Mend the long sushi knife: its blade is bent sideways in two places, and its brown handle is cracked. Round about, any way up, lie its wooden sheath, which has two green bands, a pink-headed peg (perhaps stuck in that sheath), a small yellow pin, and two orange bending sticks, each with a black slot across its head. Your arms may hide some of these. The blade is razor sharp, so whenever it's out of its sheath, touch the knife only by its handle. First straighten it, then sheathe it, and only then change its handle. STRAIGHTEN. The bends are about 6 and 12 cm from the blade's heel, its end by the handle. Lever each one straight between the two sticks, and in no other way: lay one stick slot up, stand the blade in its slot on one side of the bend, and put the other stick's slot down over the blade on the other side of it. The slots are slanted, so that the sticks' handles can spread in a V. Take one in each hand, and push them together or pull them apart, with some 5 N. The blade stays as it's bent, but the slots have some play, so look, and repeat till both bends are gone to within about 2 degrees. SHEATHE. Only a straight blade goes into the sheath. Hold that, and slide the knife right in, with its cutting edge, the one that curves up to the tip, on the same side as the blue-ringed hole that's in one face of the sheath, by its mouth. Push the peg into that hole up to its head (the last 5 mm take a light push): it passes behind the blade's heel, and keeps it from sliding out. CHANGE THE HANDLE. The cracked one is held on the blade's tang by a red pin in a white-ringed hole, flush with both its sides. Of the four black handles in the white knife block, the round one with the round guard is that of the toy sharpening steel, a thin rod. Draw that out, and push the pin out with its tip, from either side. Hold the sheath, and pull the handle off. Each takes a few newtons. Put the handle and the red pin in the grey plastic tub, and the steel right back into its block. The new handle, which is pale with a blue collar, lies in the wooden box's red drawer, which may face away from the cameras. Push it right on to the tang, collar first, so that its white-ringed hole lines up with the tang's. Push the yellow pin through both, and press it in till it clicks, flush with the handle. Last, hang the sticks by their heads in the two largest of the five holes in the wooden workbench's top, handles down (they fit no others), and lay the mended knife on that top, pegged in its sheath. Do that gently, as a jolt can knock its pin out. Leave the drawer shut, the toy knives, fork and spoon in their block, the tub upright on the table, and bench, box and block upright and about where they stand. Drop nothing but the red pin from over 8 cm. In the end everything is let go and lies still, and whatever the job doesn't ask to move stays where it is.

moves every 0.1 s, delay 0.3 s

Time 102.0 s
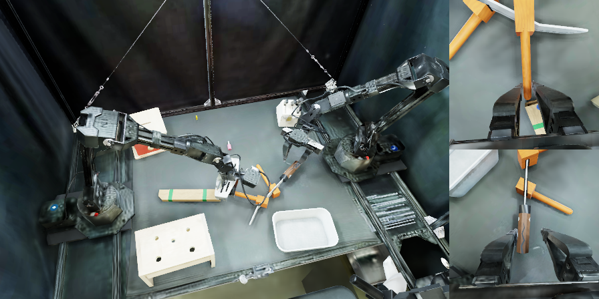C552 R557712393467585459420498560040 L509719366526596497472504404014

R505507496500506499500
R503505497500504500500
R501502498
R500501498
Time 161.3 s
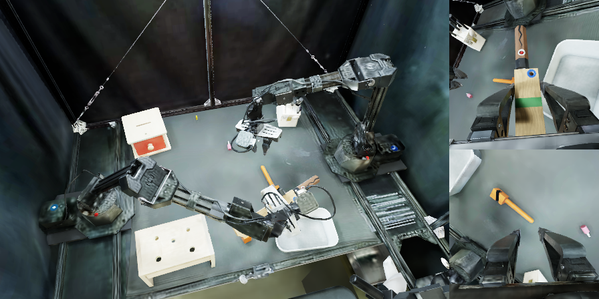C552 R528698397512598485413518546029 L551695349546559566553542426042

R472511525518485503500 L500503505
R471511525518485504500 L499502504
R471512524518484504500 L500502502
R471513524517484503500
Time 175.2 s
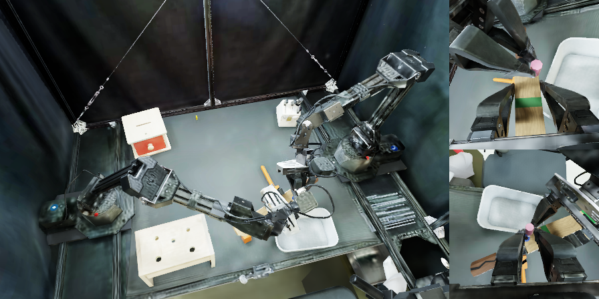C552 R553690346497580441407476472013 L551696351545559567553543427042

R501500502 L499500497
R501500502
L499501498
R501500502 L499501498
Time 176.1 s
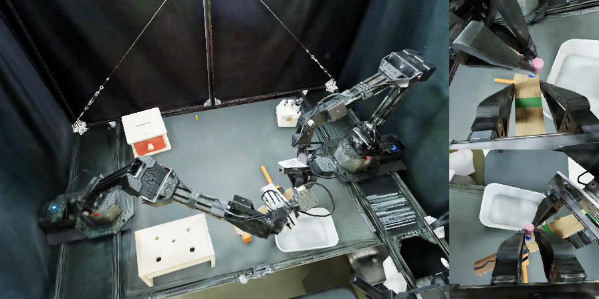C552 R554690347497583444407477471013 L551696351545559567554542427042

L500502499
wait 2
R500499502
R500499504
R500499504
R499499502
R499501502
R498503503
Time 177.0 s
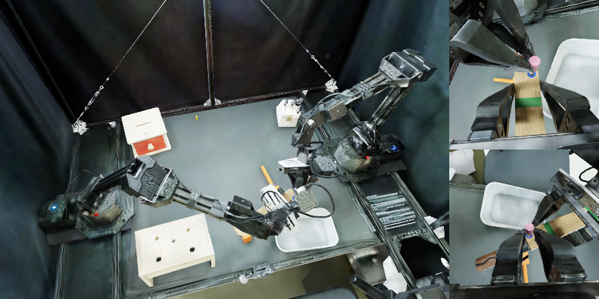C552 R554690348497583444407478471013 L551696351545559567553542427042

R498505503
R498507504
R499506504
R499506504
R499504503
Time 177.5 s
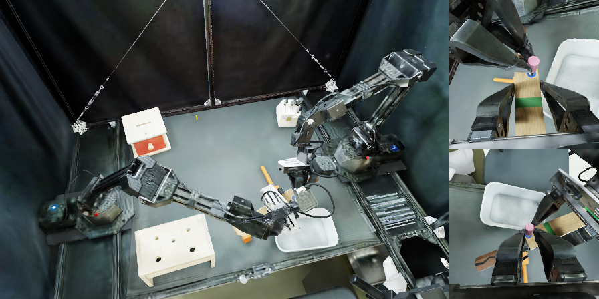C552 R554690348497583444407477471013 L551696351545559567553542427042

R499505503
R500504503
R499503503
R499503502
R500502501
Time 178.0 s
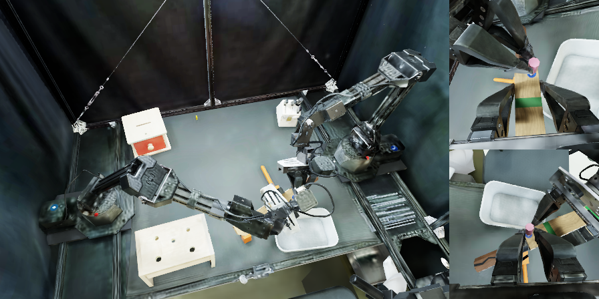C552 R553691348497583444407477471013 L551696351545559567554542427042

hold
hold
hold
hold
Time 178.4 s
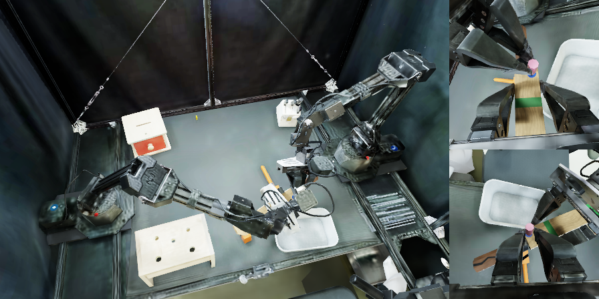C552 R553691349497583444407477472013 L551696351545559567554542427042

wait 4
R500503501
R499505502499500499490
R498506503
R498506503498500499490
R498507503
R498506503498500499490 L499502499
R498506504
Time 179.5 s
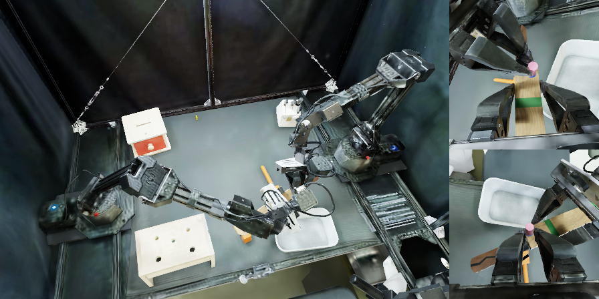C552 R553693350498582443407478471013 L551695351545559567554542427042

R498508505498501499490
R498506505
R498505504
R497504504
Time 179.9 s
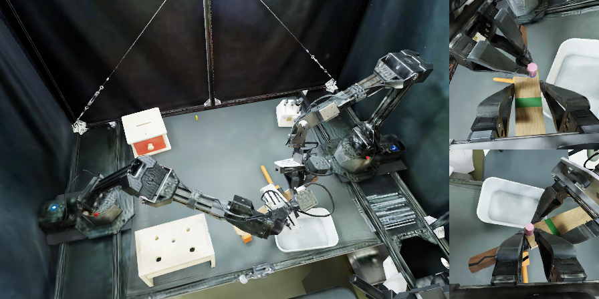C552 R552694350498581441407477471013 L551696351544560567554542427042

R498504504
R498504504 L501498500
R498504504
R498504504
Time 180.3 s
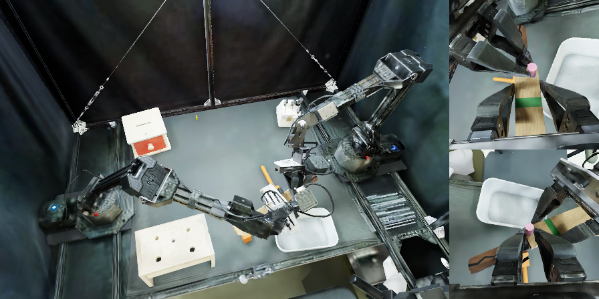C552 R552694350498579439407477472013 L551696351544560567554542427042

R498503504 L501498500
R497504504
R498504504
R497503504 L501498500
R497504504
R498504504
R498504504
R498504504
R497503504
R498504504 L501498501
R498504505
R499501503
R499497502
R499499502502500500514
R499500502502500500512
R498500501501500500509 L499502499
R498498500 L498502499
L498502500
R498499500 L498502500
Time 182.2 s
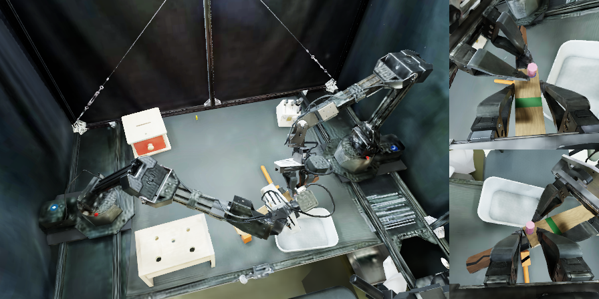C552 R553695350499580440407478472023 L551695351545558567553543427042

R498498500 L498501499
R498498500
R498497499
R499498499
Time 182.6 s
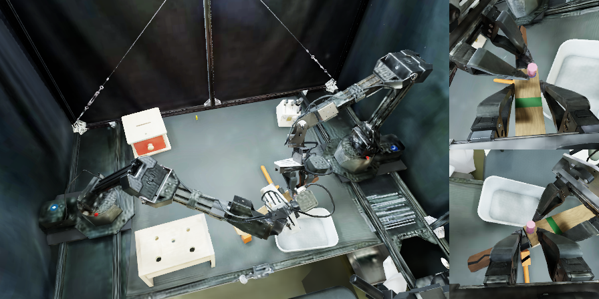C552 R553695351499581441407478471023 L551696351545559567553542427042

R499498499
R499498499
R502485499
R506470499 L500500502
R506469499 L500500503
R508472510504503501500 L500501503
R510474521507508501500 L500500503
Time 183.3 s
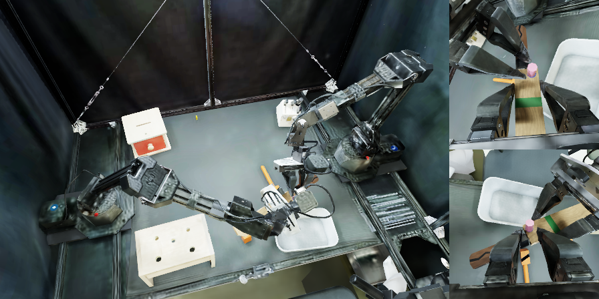C552 R552692351499581441406478472023 L551696350545559567553542427042

R508480519506506501500
R506489525508508501500 L500501491496499500490
R507496532511511500500 L501503479492500500490
R506498527509509500500 L501503480493500500490
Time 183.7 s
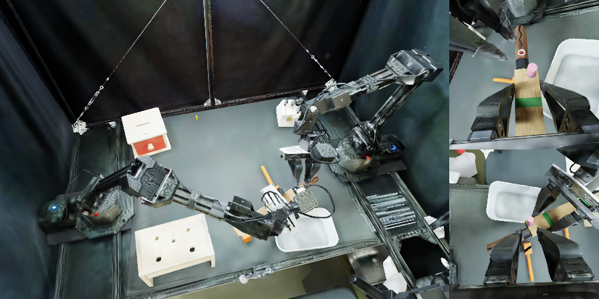C552 R555683355495583445405480477023 L551696350545559567553542427042

R508501530510510500500 L501505474492501500490
R509504535512512498500 L501508470491500500490
R508503528510510499500 L501509476493500501490
R509504530510510498500 L501513473492501502490
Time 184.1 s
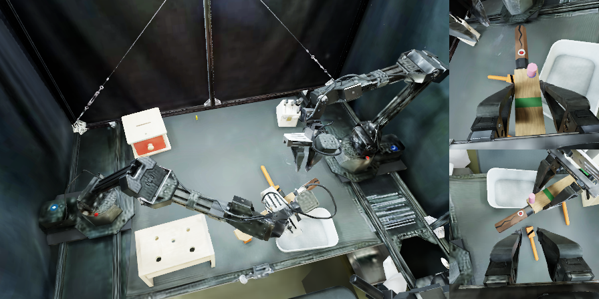C552 R556680365488589455403481487023 L551695346545564562554535424042

R510504535511512498500 L501514471491501501490
R508504529509510498500 L501515477493501502490
R508504530510510498500 L501516474492501502490
R509504535512512498500 L501516470491500501490
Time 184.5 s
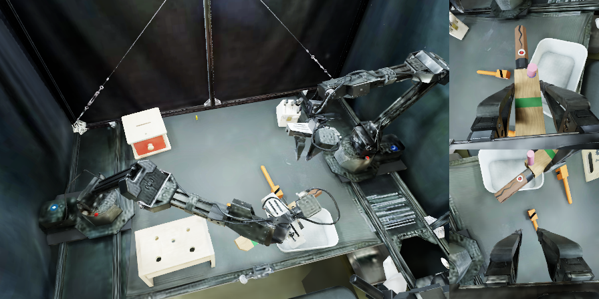C552 R558679376483593468402482500023 L551694337546570555555526421042

R508504529510509498500 L501514476493500501490
R508504530510510498500 L500513485496500502490
R509504535512512498500 L500513493
R508504528510510498500 L500513497
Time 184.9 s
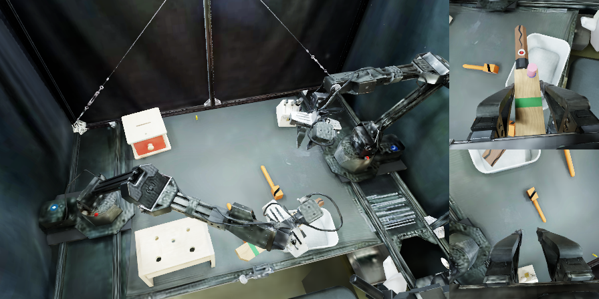C552 R560679388481596482402483512023 L552694330547575547555518418042

R508504531510510498500 L500513498
R509503535512512497500 L500513499
R507504529510510497500 L501512499
R508504530510510498500 L501509499
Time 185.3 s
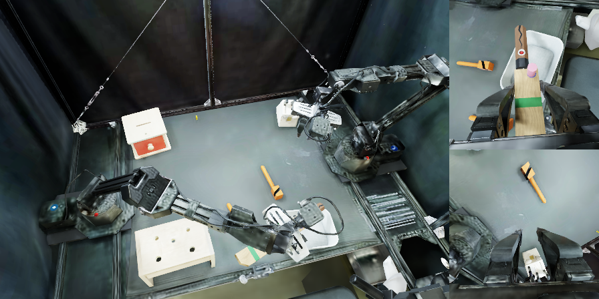C552 R562678398480598495404481522023 L552695327547576545555515418042

R509503535512512498500 L500505499
R507504529510510498500 L500503500
R508503530510510497500
R509503535512512497500
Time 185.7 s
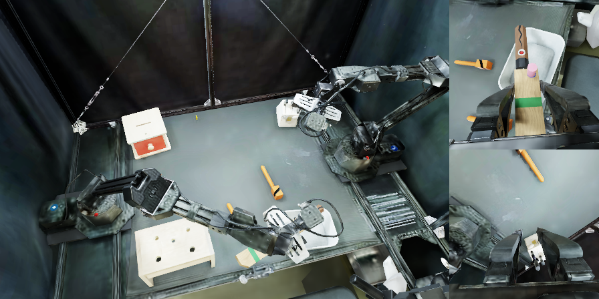C552 R565678410482598511409479535023 L552697327546576546555516418042

R508504529510510497500
R507503531510510497500
R508503536512512497500
R507504529510510497500
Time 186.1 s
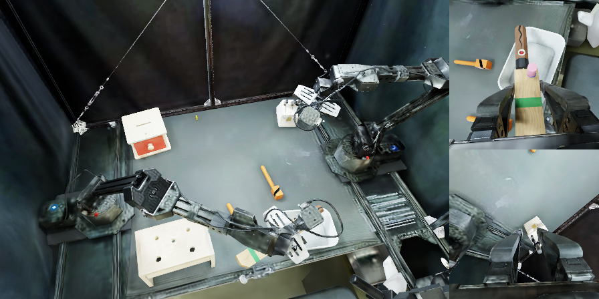C552 R567677421485596525415475545023 L552698327545577546555517418042

R508504530510510497500
R508504535512512497500
R507504530510510497500
R506504528509509497500
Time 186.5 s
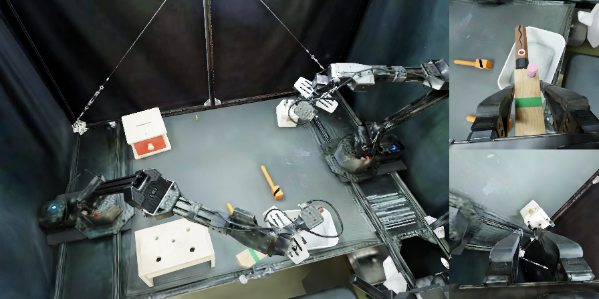C552 R570676432490592538421470554023 L552698327545577546555517418042

R506505527509508497500
R506505527509508497500
R505504521507506497500
R503508515504503497500
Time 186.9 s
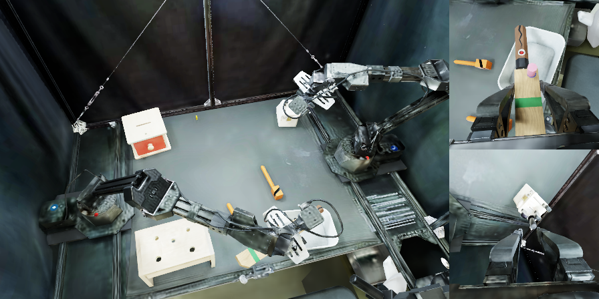C552 R572675442497587548429464561023 L552698327545577546555517418042

R501511511503501498500
R501512510
R501511507
R502510507
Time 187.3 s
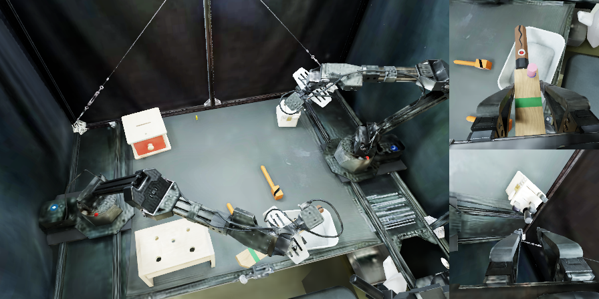C552 R574676449502584554434461564023 L552698327545577546555516418042

R501510506
R502510506501499497500
R502510505501499497500
R502508504501499497500
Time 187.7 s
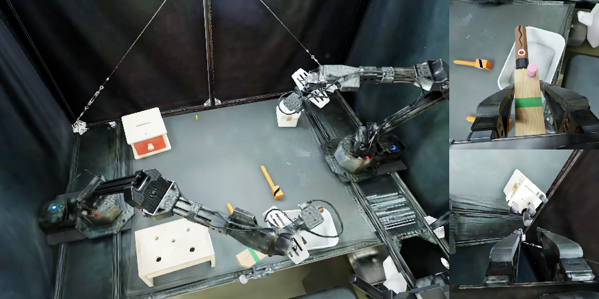C552 R574679451502584555435460564023 L552698327545577546555516418042

R501506502501499498500
R502505501
R502505501
R501504501
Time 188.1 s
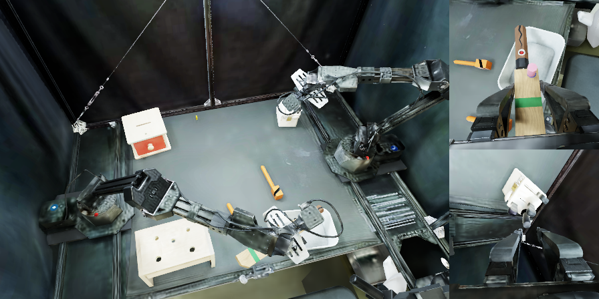C552 R574680453503583555435460564023 L552698327545577546555516418042

R501504501
R501503500
R500502500
hold
hold
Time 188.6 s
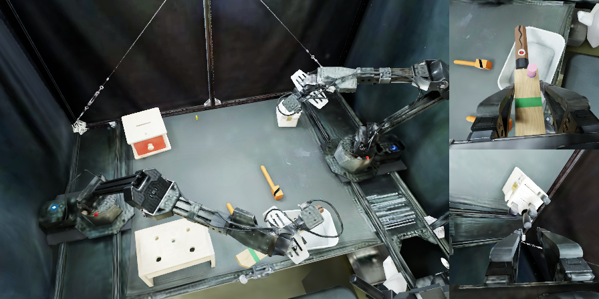C552 R574681453504583556434460564023 L552698327545577546554517418042

hold
R500505502
R500510504499501500500
R500512506
R501510507
R501508506
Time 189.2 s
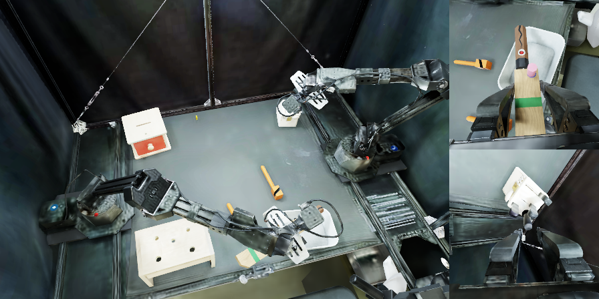C552 R574682453504583556433461563023 L552698327545577546554517418042

R501505504
R501504504
R501505505
R501506505
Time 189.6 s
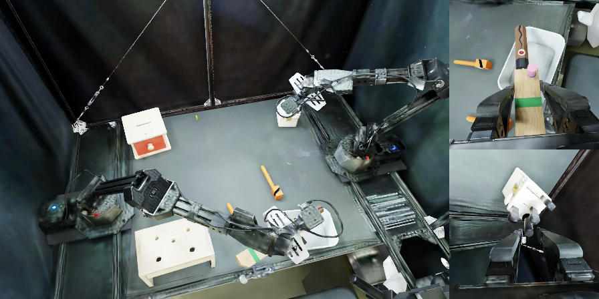C552 R574686455504583555434461564023 L552698327545577546554517418042

R502506505
R501504504
R501502503
R501500502
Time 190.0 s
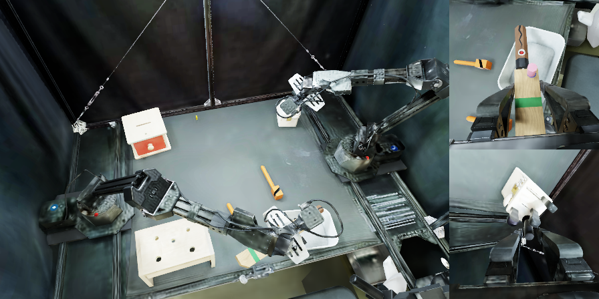C552 R574688457504583555434461564023 L552698327545577546554517418042

hold
hold
hold
hold
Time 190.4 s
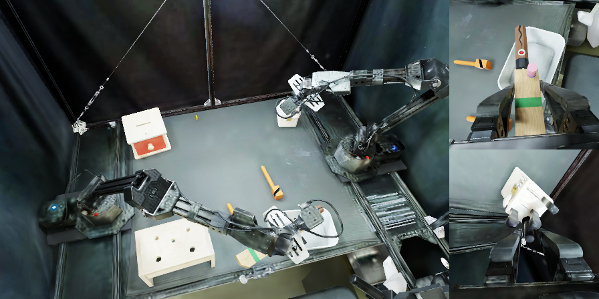C552 R574689457504583555434461564023 L552698327545577546554517418042

R500500500500500500477
R500500500500500500477
R500500500500500500486
R500500500500500500486
R500500500500500500486
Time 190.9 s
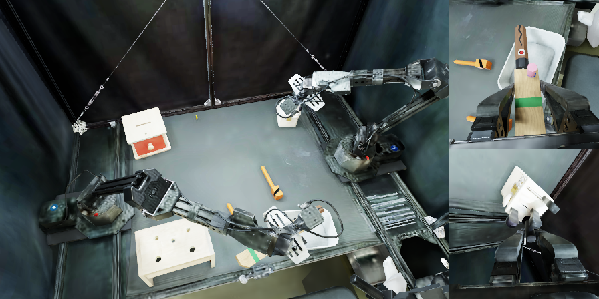C552 R574689457505583555434461565014 L552698327545577546554517418042

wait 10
R500495497
R500490494
R498485492
R496483490
R495482490
R495482490
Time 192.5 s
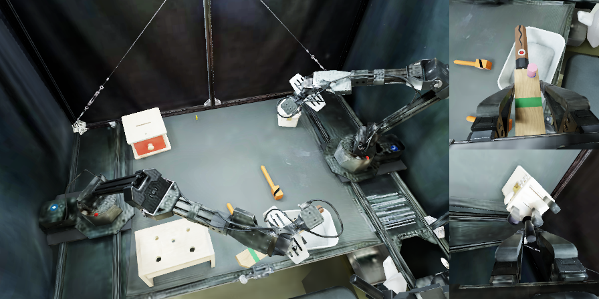C552 R575688457506584555435462565014 L552698327545577546554517418042

R495481490
R495481491
R495481491
R495481491
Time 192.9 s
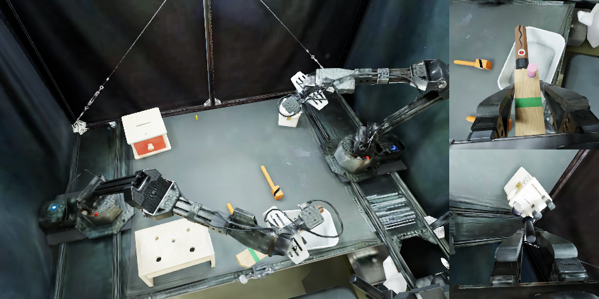C552 R575683454506583555434462565014 L552698327545577546554517418042

R496481490
R496481490
R495481490
R496482490
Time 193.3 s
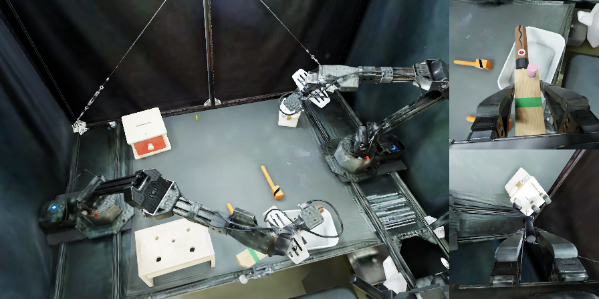C552 R575678451506583555434462565014 L552698327545577546554517418042

R496480490
R496478489
R496474487
R496472485
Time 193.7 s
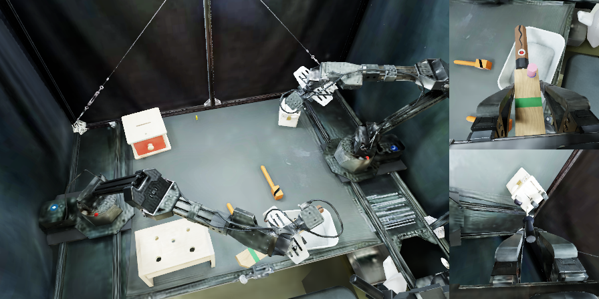C552 R575673448506583555434462565014 L552698327545577546554517418042

R496467485
R497463486
R497458484
R497454481499499502490
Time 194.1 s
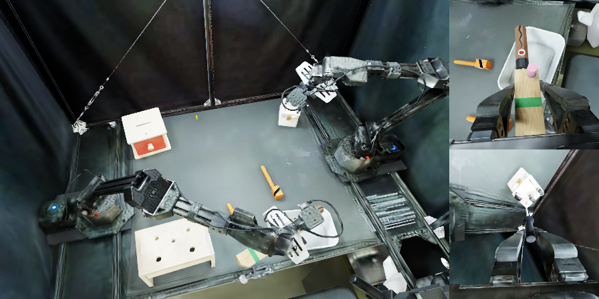C552 R575665444506583555434462565014 L552698327545577546554517418042

R497469471497496502490
R497486463496494502490
R496497456495493502490
R497497470496495503490
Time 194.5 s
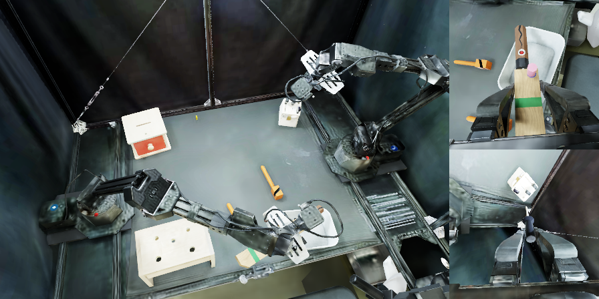C552 R575653439505584554435462565014 L552698327545577546554517418042

R498499470496495503490
R499499466496496503490
R498501457495493502490
R499500469496495502490
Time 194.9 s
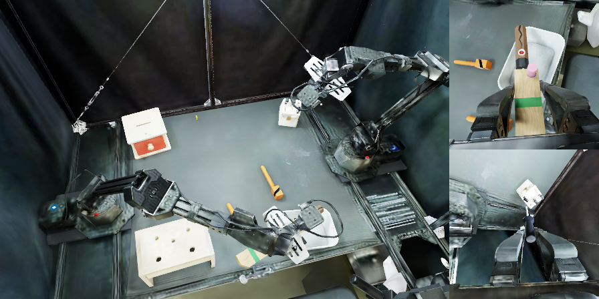C552 R574651426501587550431464563014 L552698327545577546554517418042

R498500469496495502490
R498501464495496502490
R498502456495493502490
R498501468496495502490
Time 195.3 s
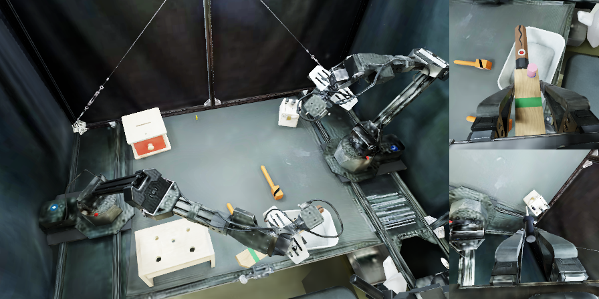C552 R574652415496589546428466560014 L552698327545577546554517418042

R498500468496495502490
R498501464495495502490
R498502456495493502490
R498500468496495502490
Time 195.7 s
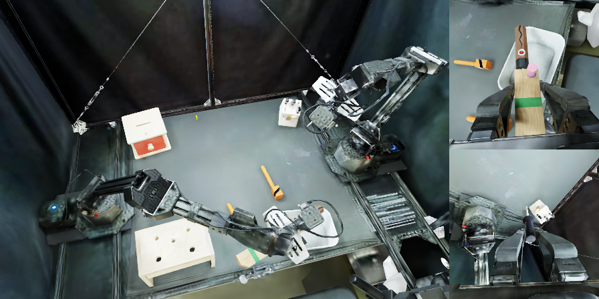C552 R574654403493591541425468558014 L552698327545577546554517418042

R498500467496495502490
R498500463495495503490
R499501455494494503490
R499500467495495502490
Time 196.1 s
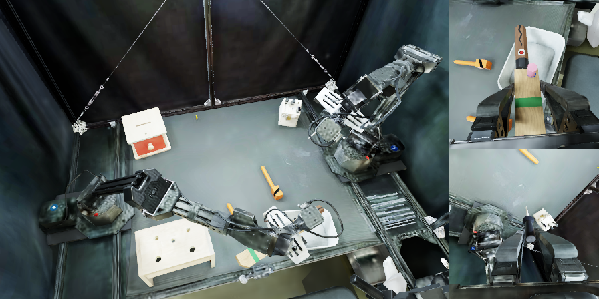C552 R574656392490592537423469555014 L552698327545577546554517418042

R499500467495495502490
R498500462494495503490
R499501455493494503490
R500500467495495502490
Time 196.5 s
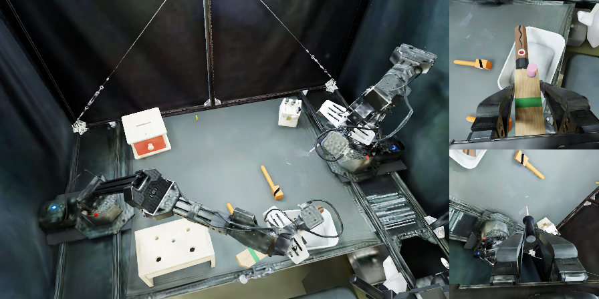C552 R573657380486594532420470552014 L552698327545577546554517418042

R500499467495495502490
R500500462494495503490
R501500455493494503490
R501499466495495502490
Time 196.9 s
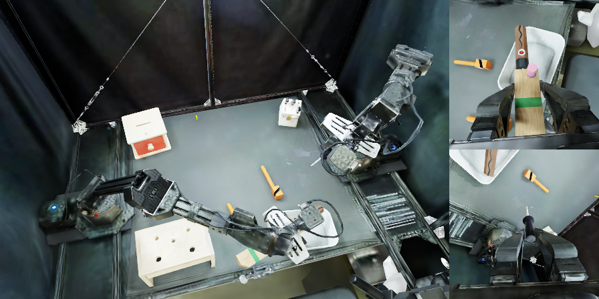C552 R573659369483595527418472550014 L552698327545577546554517418042

R500499467495495502490
R500499462494495502490
R501499456493494503490
R502498466494495502490
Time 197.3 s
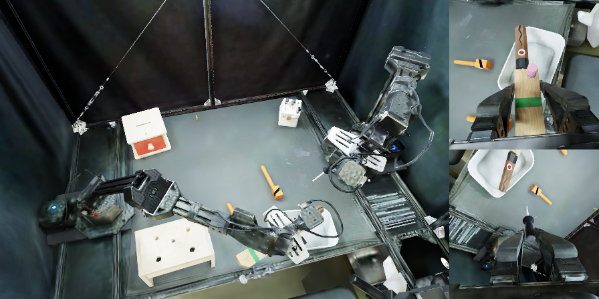C552 R572660357480596521416472546014 L552698327545577546554517418042

R499501472495496502490
R496504476496498502490
R495505477496498502490
R497503480496497502490
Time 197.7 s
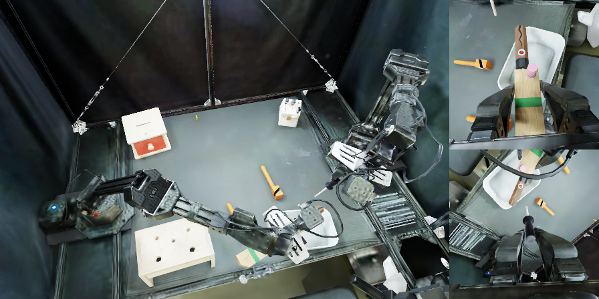C552 R572662346478596516414473543014 L552698327545577546554517418042

R497503485496498502490
R496502489497499501490
R497503493
R498503494
